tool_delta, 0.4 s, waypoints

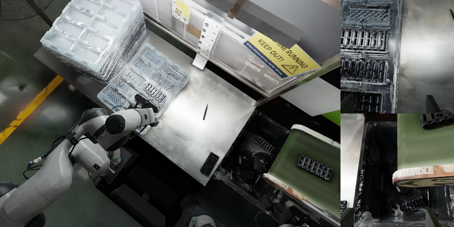R 472 847 -212, 30 87 40, 80 0 -60, 89. L -110 909 196, 21 93 30, 81 1 -59, 89. Camera 1243, 0 98 22, 100 0 0

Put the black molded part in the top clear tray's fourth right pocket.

L488678553498482497500
